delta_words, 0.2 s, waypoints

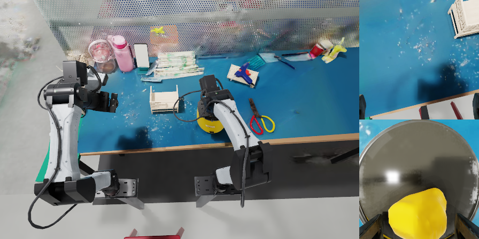R 158 785 463, 15 91 38, 98 -18 4, 66. L -272 655 418, 8 88 47, 99 -1 -14, 98. Camera 940, 2 88 47, 100 -2 0

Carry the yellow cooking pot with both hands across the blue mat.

R up 15 near 12 tipnear 1 tipright 1 open 1 L right 41 down 9 away 7 tipaway 5 cw 7 tipright 3
